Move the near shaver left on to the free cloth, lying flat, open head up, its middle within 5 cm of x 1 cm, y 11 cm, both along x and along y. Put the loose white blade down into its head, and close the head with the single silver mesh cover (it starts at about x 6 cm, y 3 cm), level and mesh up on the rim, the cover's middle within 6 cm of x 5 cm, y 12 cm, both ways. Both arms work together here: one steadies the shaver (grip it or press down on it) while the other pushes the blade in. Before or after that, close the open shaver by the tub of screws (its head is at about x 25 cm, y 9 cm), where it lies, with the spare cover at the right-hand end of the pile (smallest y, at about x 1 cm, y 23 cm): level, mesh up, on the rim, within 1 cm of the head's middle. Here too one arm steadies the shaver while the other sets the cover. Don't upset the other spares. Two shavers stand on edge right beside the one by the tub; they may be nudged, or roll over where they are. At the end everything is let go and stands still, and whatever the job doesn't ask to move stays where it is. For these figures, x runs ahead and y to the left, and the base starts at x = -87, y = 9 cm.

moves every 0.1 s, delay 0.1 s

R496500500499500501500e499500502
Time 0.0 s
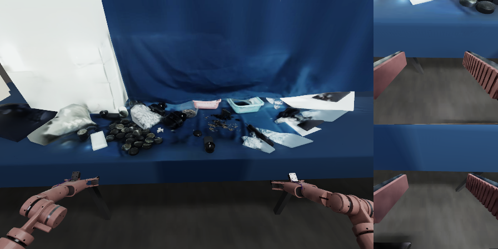C536 R609685383499569572600497504082e614627258 L381679385497565576600500504082e381627256 E500537

R482503499497499505500e497500505 L503501499
R468503500496499508500e495500510 L503501500
R453502500494499512500e493499516 L502500500
R440500499491498514500e491498523 L502500499
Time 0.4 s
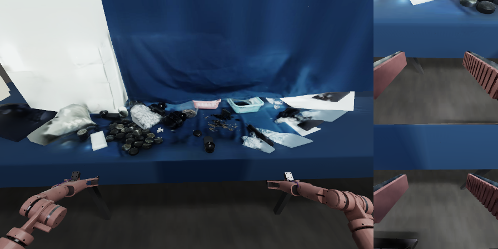C536 R602686383493572569600505505082e613627262 L381679385497565576600500504082e381627256 E500537

R431497497488497515500e489497528 L502500499
R424492493486496516500e488495532
R420487487485495516500e487493534
R420482480483494514500e486491535
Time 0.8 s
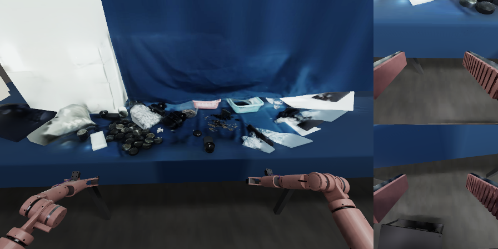C536 R574685381474581553596527506082e609625274 L381679385497565576600500504082e381627256 E500537

R424478472481493511500e484488537
R431473466480493508500e483485538
R440470461480493505500e484482537
R452467457481493501500e484479536
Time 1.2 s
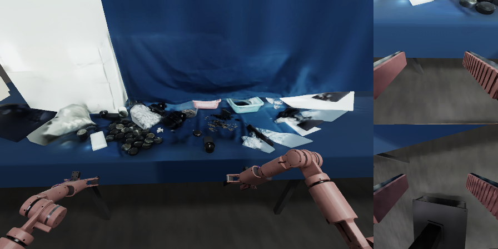C536 R541674366458588522590543502082e602619291 L381679385497565576600500504082e381627256 E500537

R466466455481494497500e484477535
R478466455482494493500e484474534
R490467457484495490500e485473531
R501467461486496488500e486473527
